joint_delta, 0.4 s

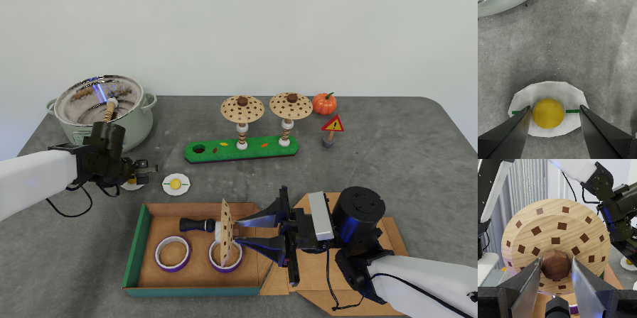R joints 19 94 35 60 -71 -1, 273 -39 183, 0 100 -1, 100 0 -2, 26. L joints -9 118 83 -25 -6 -12, 499 244 31, 49 3 -87, 9 -100 2, 43. Camera 73 -34 605, 65 0 -76, 0 -100 0

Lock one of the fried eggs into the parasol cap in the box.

R500500500500500500474 L512502492502480507457
